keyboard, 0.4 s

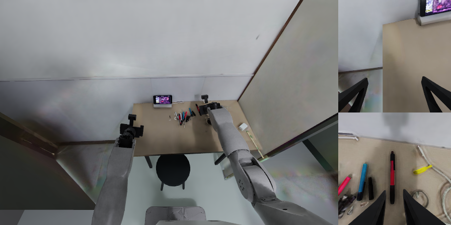R 261 785 624, -13 79 60, 98 0 21, 29. L -225 721 433, -8 62 78, 99 17 -3, 89. Base. Head 0 53. Camera 841, 0 80 60, 100 -1 0

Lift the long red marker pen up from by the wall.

R> a2 r1 w1 x1
